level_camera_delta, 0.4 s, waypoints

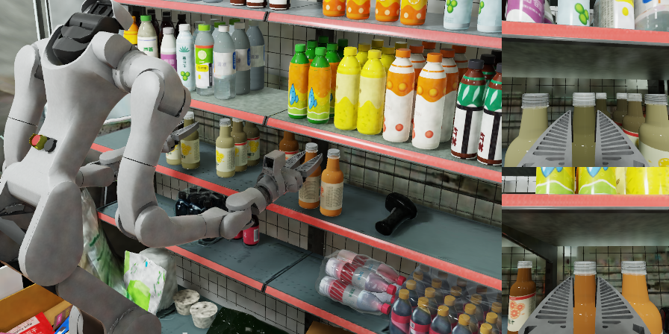R 185 661 1749, 64 -18 75, 76 1 -65, 40. L -209 664 2069, 68 -17 71, 72 -1 -69, 41. Camera 822, 0 37 93, 100 0 0

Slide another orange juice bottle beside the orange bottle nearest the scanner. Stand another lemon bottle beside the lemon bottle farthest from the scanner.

R503500499500501500497 L502500499500501501495
